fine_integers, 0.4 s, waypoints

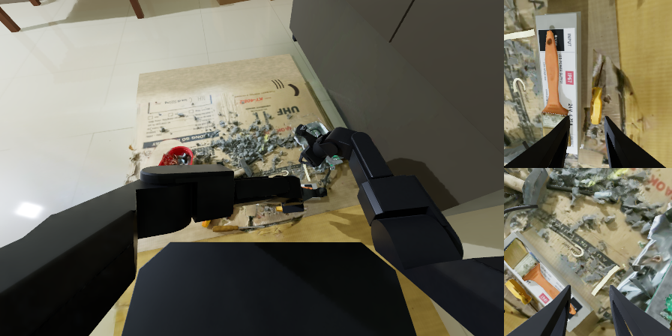R 617 -161 142, 27 32 -91, 76 -65 0, 42. L 465 -105 93, 18 -19 -96, -98 -7 -17, 37. Base. Camera 220 26 745, 50 1 -86, 0 -100 -1
61671,-16145,14183,-26388,-12203,-5677,4168,46465,-10518,9326,22549,-21275,4194,3695,0,0,0

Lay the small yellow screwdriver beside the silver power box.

61689,-16158,14199,-26389,-12217,-5694,4186,46624,-10323,9355,22577,-21252,4170,3806,0,0,7
